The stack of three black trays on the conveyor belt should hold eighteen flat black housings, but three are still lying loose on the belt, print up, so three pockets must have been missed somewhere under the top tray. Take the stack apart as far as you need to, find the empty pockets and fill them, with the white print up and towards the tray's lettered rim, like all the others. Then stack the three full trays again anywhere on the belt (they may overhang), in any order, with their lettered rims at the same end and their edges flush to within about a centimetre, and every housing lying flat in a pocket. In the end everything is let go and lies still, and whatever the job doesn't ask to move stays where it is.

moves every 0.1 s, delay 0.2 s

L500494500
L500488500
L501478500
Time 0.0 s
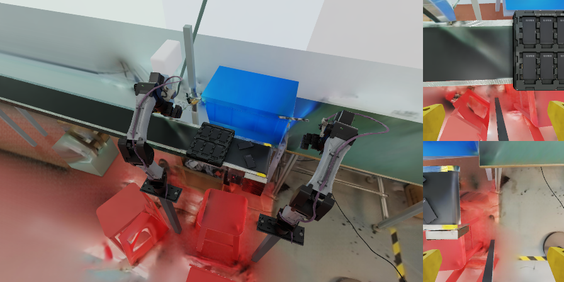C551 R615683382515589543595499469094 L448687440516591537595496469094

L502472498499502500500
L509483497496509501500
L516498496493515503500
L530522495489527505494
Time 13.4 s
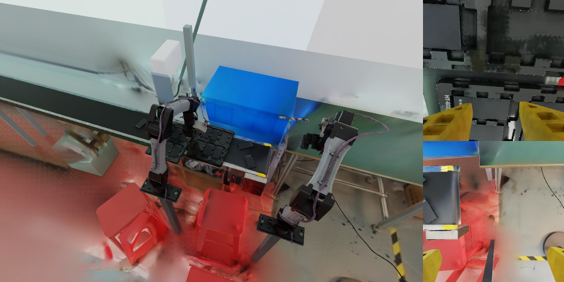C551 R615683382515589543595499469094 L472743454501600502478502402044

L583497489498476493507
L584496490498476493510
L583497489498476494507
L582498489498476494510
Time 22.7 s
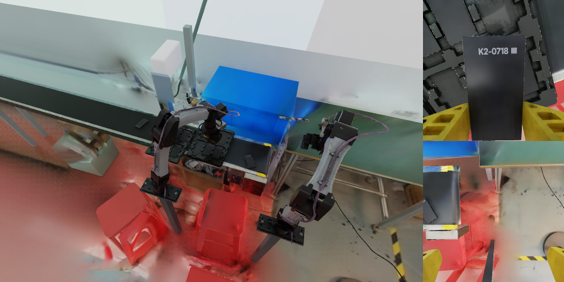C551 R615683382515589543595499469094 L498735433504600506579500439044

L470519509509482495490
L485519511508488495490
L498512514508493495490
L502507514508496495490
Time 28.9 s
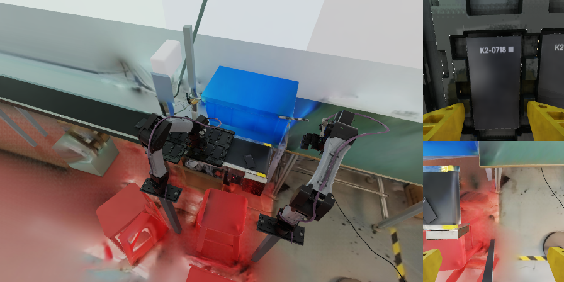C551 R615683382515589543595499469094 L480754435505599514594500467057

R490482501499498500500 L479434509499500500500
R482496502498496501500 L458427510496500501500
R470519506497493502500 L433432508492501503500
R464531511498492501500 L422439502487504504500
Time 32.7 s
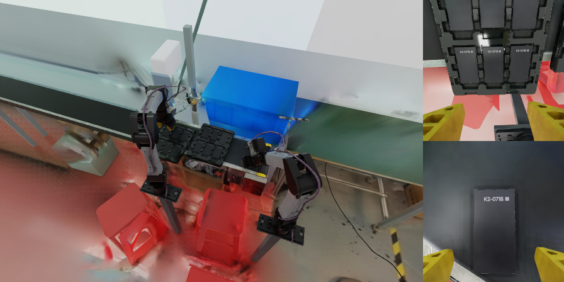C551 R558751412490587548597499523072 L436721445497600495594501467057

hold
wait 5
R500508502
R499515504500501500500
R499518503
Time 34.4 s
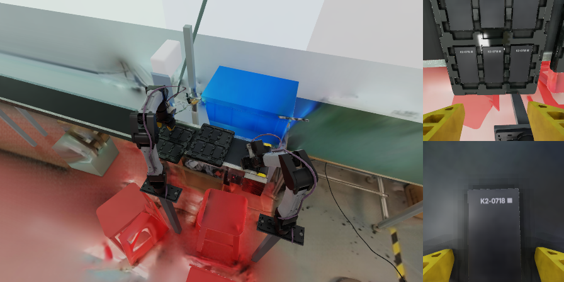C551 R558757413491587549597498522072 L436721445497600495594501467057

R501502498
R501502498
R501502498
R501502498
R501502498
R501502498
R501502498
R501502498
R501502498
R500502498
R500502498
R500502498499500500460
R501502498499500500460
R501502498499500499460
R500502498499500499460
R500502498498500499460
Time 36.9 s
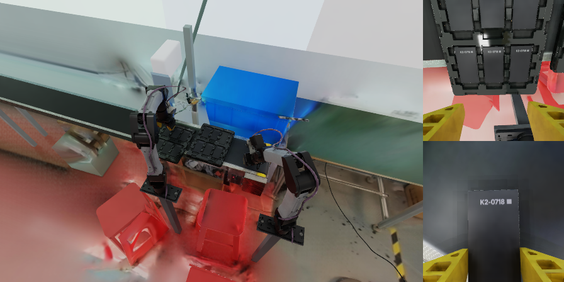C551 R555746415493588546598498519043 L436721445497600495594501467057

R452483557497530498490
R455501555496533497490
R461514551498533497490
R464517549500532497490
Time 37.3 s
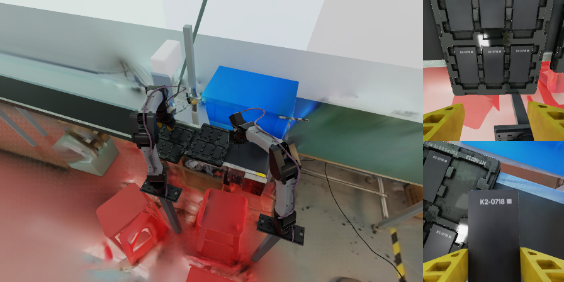C551 R535732438500587550600500499043 L436721445497600495594501467057

R479518532500525497490
R492519516500519496490
R507515497498512495490
R509505496500507495490
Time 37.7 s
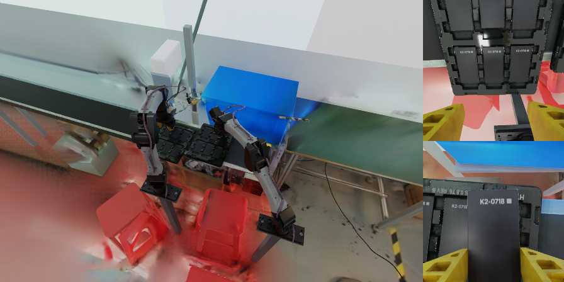C551 R520742456512587547596501474043 L436721445497600495594501467057

R507495497502504496490
R503485502505502498490
R501479504506502499490
R501478504506501499490
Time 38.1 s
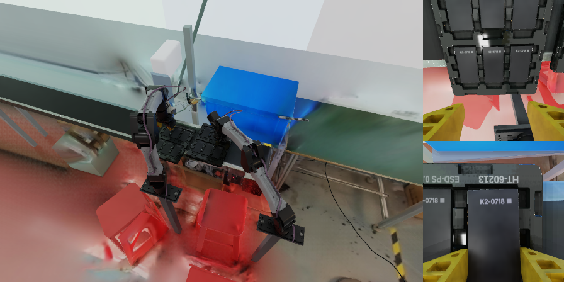C551 R522751454519589541594495467043 L436721445497600495594501467057

R501478504506501500490
R501478504506501500490
R501477504505501500490
R501478504505501500490
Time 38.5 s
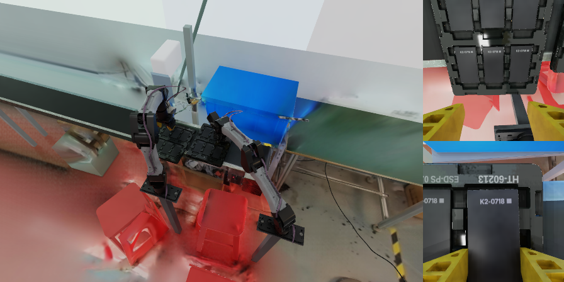C551 R522751454519589541594495467043 L436721445497600495594501467057

R501477504505501500490
R501478504505501499490
R501478504505501499490
R501478504505501499490
R501478504505501500490
R501478504505501500490
R501478504505501499490
R501478504505501499490
R501478504505501499490
R501478504505501500490
R501478504505501500490
R501478504505501499490
R501478504505501499490
R501478504505501499490
R501478504505501499490
R501478504505501499490
R500479504505501500490
R500483504504500500490
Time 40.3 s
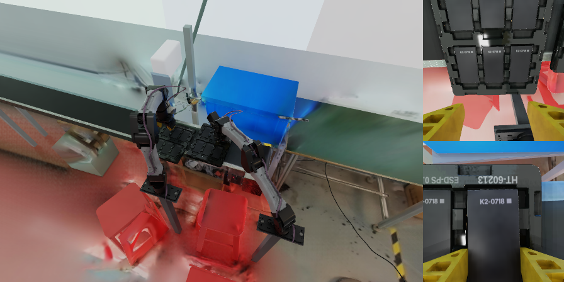C551 R522750454520589542594495466044 L436721445497600495594501467057

R499487502503500501490
R498487502503500501490
R498487502503500501490
R496495505502500502490
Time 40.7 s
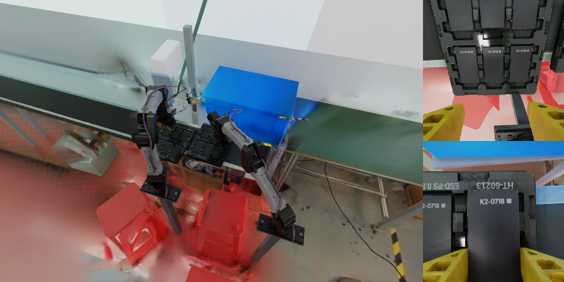C551 R523749454521588543594494465044 L436721445497600495594501467057

R494504508501501503490
R493511510500501503490
R495528506497501502490
R500539497493501499490
R502538494492500498490
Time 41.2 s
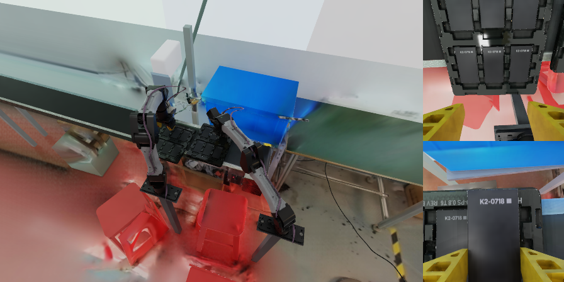C551 R520744458518586549593501464044 L436721445497600495594501467057

R501525496495500500490
R499515499497500501490
R499517498496500501490
R499517498496499501490
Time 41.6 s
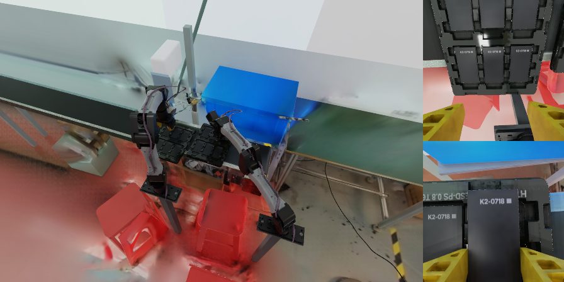C551 R521750457520587545593498464044 L436721445497600495594501467057

R499516499497499501490
R499516499497499501490
R499516499497499501490
R499516499497499501490
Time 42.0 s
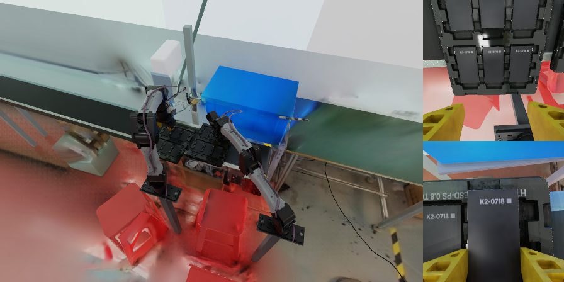C551 R521751457520587545593497463044 L436721445497600495594501467057

R499516499497499501490
R499516499497499501490
R499516499497499501490
R499516499497499501490
R499516499497499501490
R499515499497499501490
R499515499497499501490
R499515499496499501490
R499515499496499502490
R500512495497499502490
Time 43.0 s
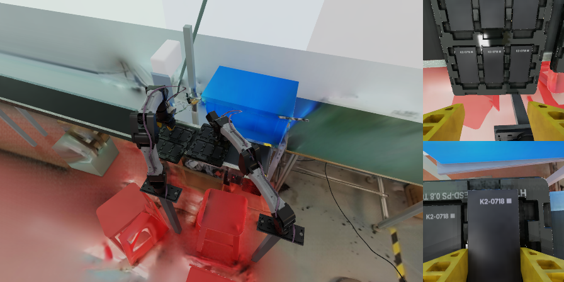C551 R521751457521587545593497463044 L436721445497600495594501467057

R501509491497499501490
R502506489497499502490
R503503489497499502490
R501502492497499502490
R500501494497500502490
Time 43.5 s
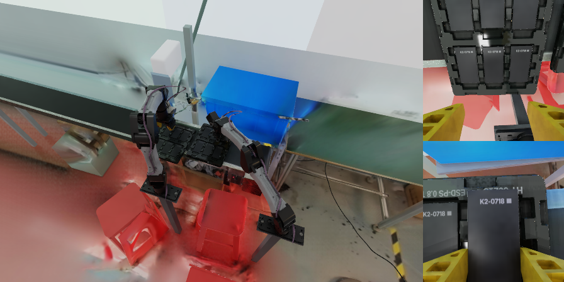C551 R522751456521587545593497463044 L436721445497600495594501467057

R500501494496499501490
R500501494496499501490
R500501495496499502490
R499502496497499502490
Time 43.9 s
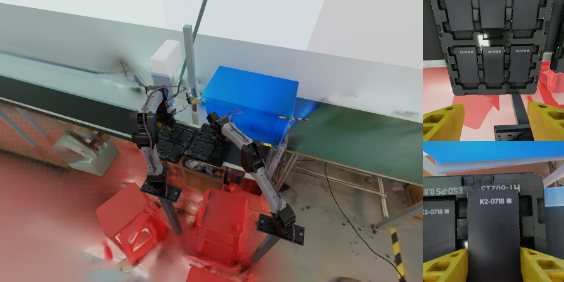C551 R522751455521587545593497463044 L436721445497600495594501467057

R498501498498499502490
R498501498498499502490
R498501498498500502490
R498501498498499503490
R498502499
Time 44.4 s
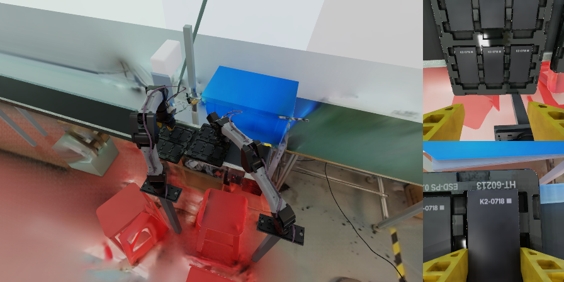C551 R522750454521588543593495463044 L436721445497600495594501467057

R498503499
R498503500
R498503500
R498502500
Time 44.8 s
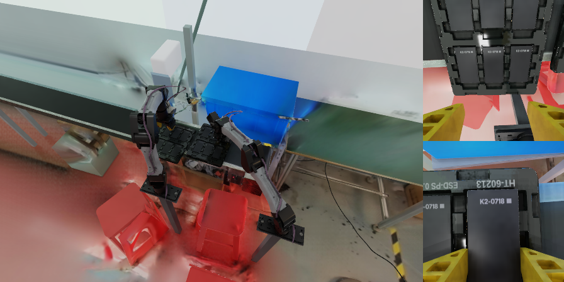C551 R522750454521588543593496463044 L436721445497600495594501467057

R498502500
R498502500
R498502500
R498502500
R498502500
R498502500
R498502500
R498502500
R498502500
R498502500
R497502500
R497502499
R497502499
R498502500
R497502500
R497502500
R497500500
R497498500500500502490
R497498500
R497497500
R498497500
R498497500
R498497501
R499497501
R499497501
R499498501
R499498500
R499498500
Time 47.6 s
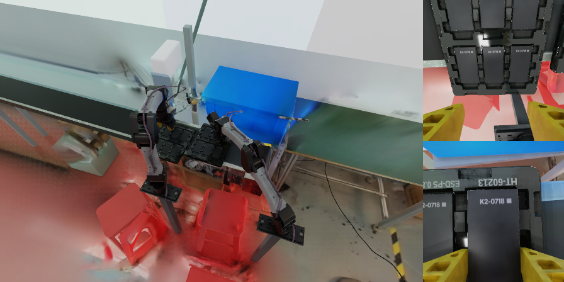C551 R522750454520588543593497464044 L436721445497600495594501467057

R499498501
R500498501
R500498501
R499498501
R499498501
R499498501
R499498501
R500498501
R500498501
R499498501
R499498501
R499498501
R500498501
R500498501
R500498501
R499498501
R499498501
R499498501500500501515
R499498501500500501515
R499498501500500501514
hold
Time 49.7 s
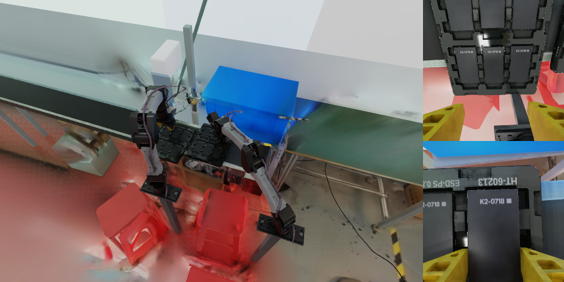C551 R522750454520588543593497464050 L436721445497600495594501467057

hold
hold
hold
R500503499
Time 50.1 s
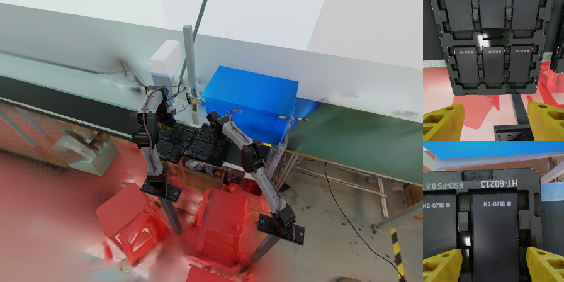C551 R521749454519588543593498464057 L436721445497600495594501467057

R501503499
R501503500
R501503500
R500503500
R500503500
R500503500
R501505499
R501505499
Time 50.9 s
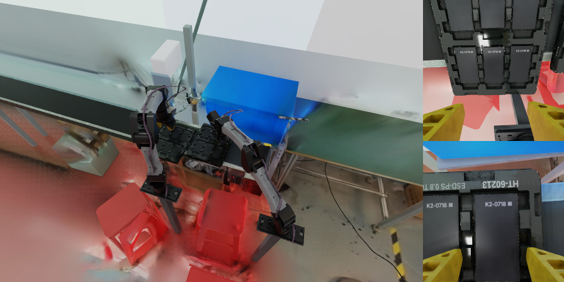C551 R521748454518588543593498464057 L436721445497600495594501467057

R501505499
R501505499
R501505499
R501505499
R501505499
R500505499
R500505499
R501505499
R501505500
R501505500
R501505499
R501505499
R501505499
R500505499
R501505499
R501498500501500500500
R501492500503500501500
R501474499505500502500
R501452500507500503500
R507425497508500503500 L500494500
R514412492506500502500 L500489500
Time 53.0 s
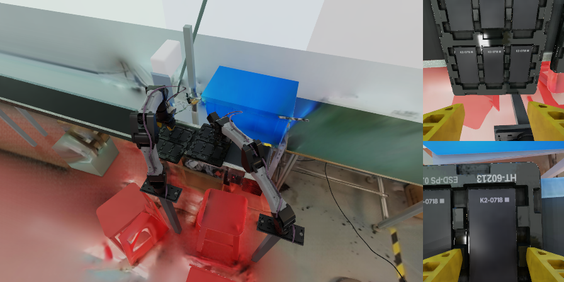C551 R522749453519589542593497464057 L436721445497600495594501467057

R528401481505500501500 L502479500500501500500
R540398472503499500500 L503473499500503500500
R558403457498499498500 L519477498498514500500
R567409452496498497500 L534484497496525501500
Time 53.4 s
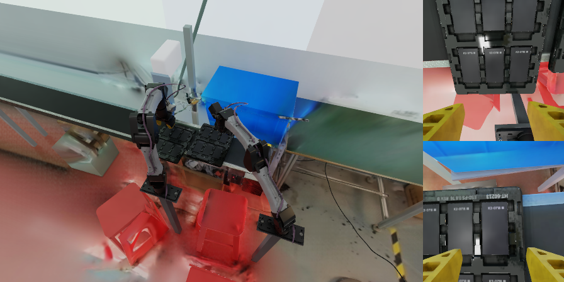C551 R524727451516586548593503464057 L436716446498600498594502467057

R573425444492498496500 L559500496495542501500
R574438440490496495500 L572512498495554502500
R573456437490495495500 L579525500497561502500
R572466437492495496500 L581534504498564501500
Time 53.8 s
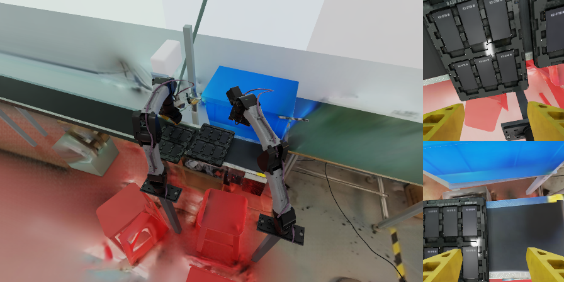C551 R544696439516586549593504462057 L449711447497600499581502442057

R570480438495494497500 L581543508500565500495
R567486444499494499500 L583548512501566499495
R565494448501493500500 L577550513502561498500
R562495454503493501500 L571550514503557497500
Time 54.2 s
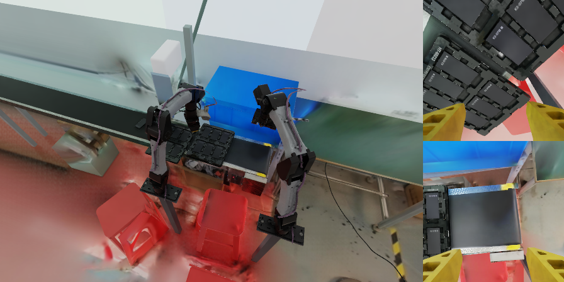C551 R569685417519590540592497462057 L475722446494600497528499404054

R561496457503492500500 L549545511503541497500
R560497458503491500500 L532541510503528498500
R554498461503490500500 L515531509503516498500
R548499463503489499500 L505527505501509499500
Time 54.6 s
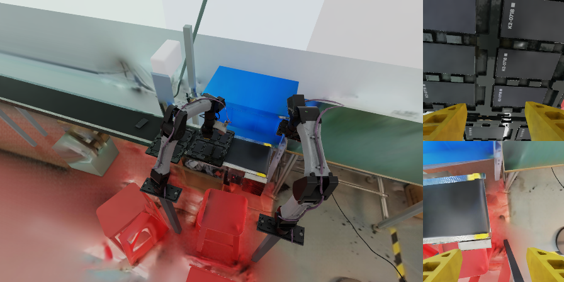C551 R592684399518590539592498460057 L496738448494600500475498403053

R536500472502488499500 L501520502500505501500
R529501478502487499500 L500515500499503501500
R517502486502488500500 L499512499
R509503490501489500500 L498511498
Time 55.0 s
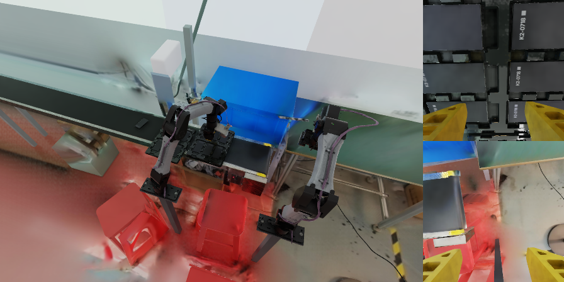C551 R612683384519590540592499461057 L499743450497600503466502406053

R500502495501491500500 L497510497498501502500
R496501498501493500500 L497510496498501502500
R494501499502494500500 L497511496498501502500
R495501499502496500500 L496510496497501503500
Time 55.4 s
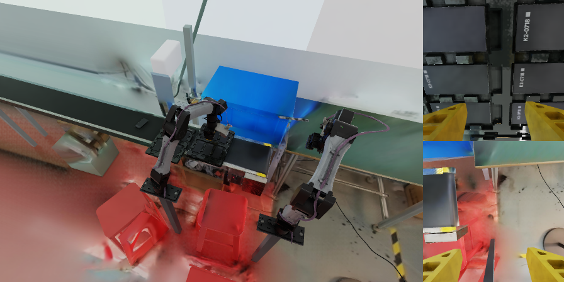C551 R616683382517590541594499465057 L500743451497600504466503406053

R496501498501497500500 L496509496497501503500
R497501499 L497509496498501502500
R497501499 L497509496498501502500
R497501499 L497509496498501502500
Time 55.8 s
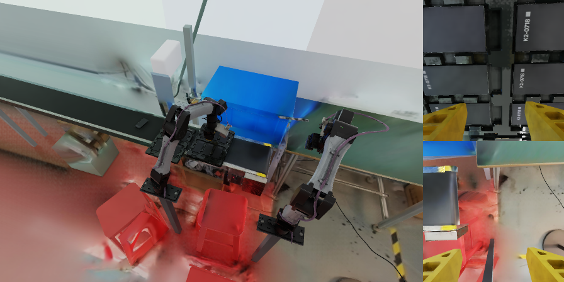C551 R615683382516590541595498468057 L500744451497600504466503406053

R497500499 L496509496497501503500
R497501499 L496509496497501503500
R497501499 L497508497498501502500
R497501499 L497507497498501502500
R497501499 L497507497498501502500
R497501499 L497506497498501502500
R498500500 L497506497498501502500
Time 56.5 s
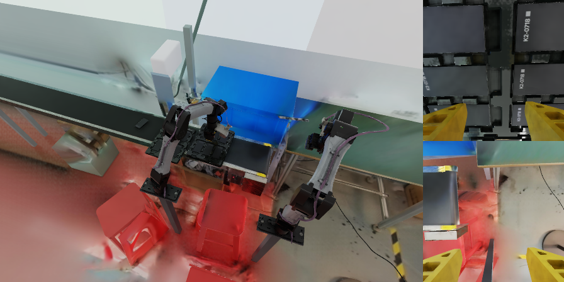C551 R615683382515590541595498468057 L500744451497600504466503406053

L497507496498501502500
L497507497498501502500
L497507497498501502500
L497506497
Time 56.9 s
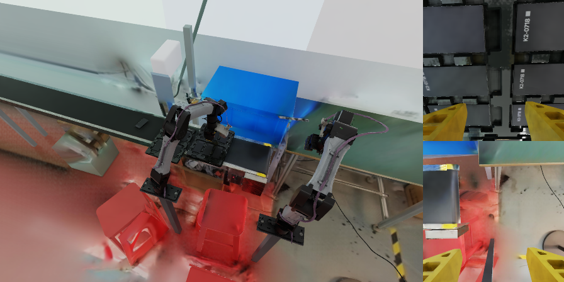C551 R614683382515590542595499469057 L500744451497600504465502406053

L497506497
L497506497
L497506497
L497506497
L497506497
L497506497
L498504498
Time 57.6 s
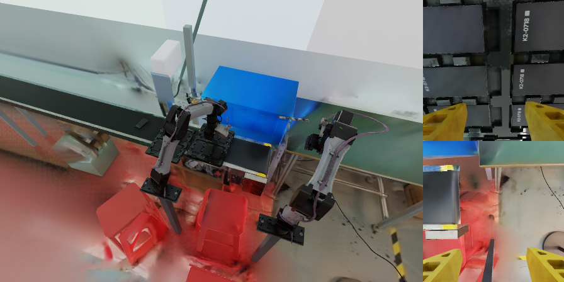C551 R614683382515589542595499469057 L499745451497600503465502406053

hold
hold
hold
L500508498
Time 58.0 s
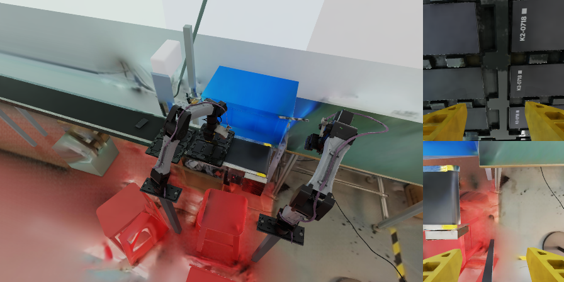C551 R614683382515589542595499469057 L499746450496600502465500406053

L501516497500499500500
L501521497
L503521500
L505517503502498498500
L506513505502498498500
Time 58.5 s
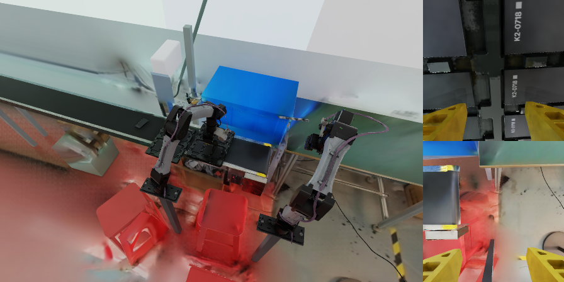C551 R614683382515589542595499469057 L497751448494600500465498407053

L506507505502498498500
L505503504502498498500
L505502503502498498500
L505502503502498498500
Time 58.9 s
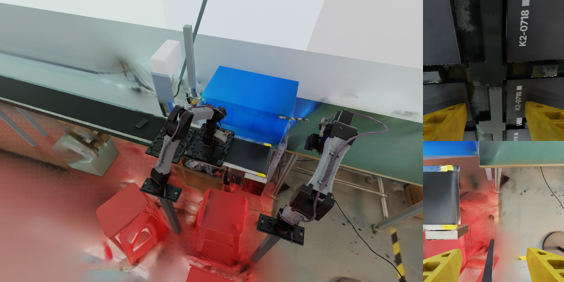C551 R614683382515589542595499469057 L497754448494600500465498406053

L505502503502498498500
L505502503
L504502503
L504502502
L504502502
L504502502
L504502502
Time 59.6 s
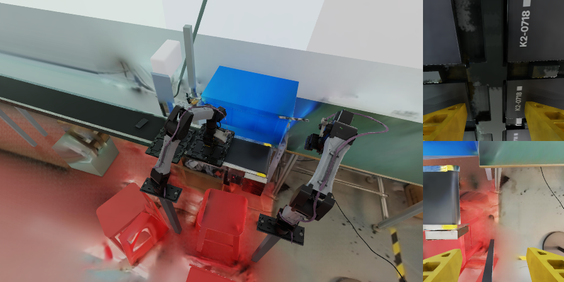C551 R614683382515589542595499469057 L497755448494600500465498406053

L504502502
L503498502
L503495502
L504495502501499499460
L504495503502499499460
L502495499500499499467
L502495499500499499477
L502495499500499499477
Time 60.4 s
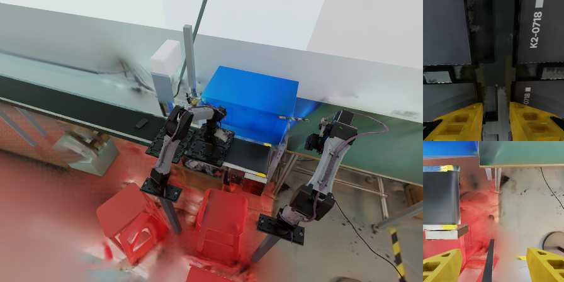C551 R614683382515589542595499469057 L498755449495600502466500406024

L502495499500499499477
L502490499
L502485499
L501475498
L500466498
L493463497
L485462496
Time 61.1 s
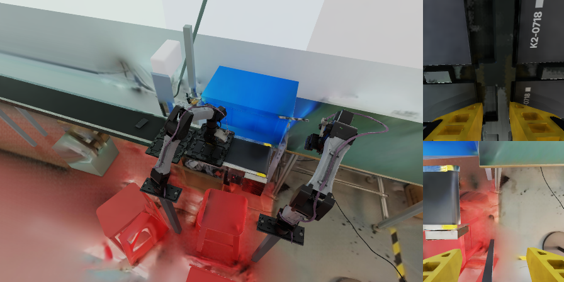C551 R614683382515589542595499469057 L497753449493600501466498406024

L468466494502500498490
L454470493502500497490
L439476497502500498490
L434480501502501497490
